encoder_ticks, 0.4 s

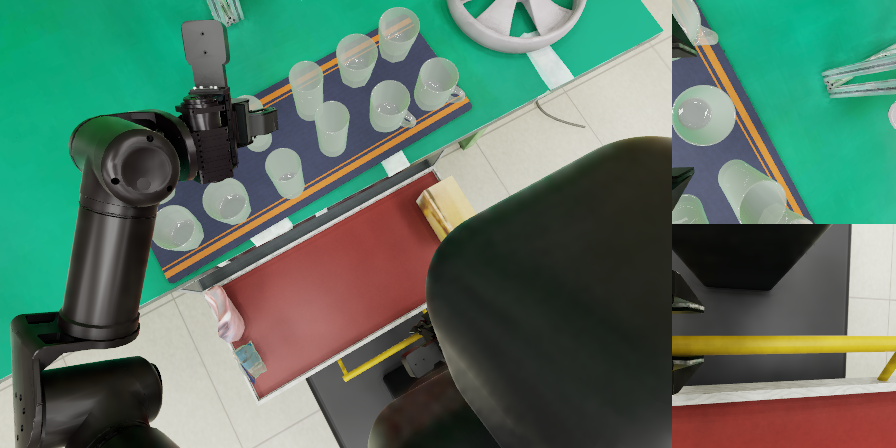R joints 12 -24 72 -77 23 32 10, 6 -45 -236, 4 31 -95, 100 3 5, 31. L joints -39 33 -40 -102 92 68 50, 508 99 164, 53 -24 -82, -41 -91 0, 86. Camera 156 105 828, 17 -9 -98, -47 -89 0
2187,1780,2873,1171,2310,2408,2161,31,1604,2426,1594,890,3095,2819,2620,86

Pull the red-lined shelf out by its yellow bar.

2187,1779,2873,1171,2309,2410,2164,30,1604,2426,1594,890,3095,2819,2620,85
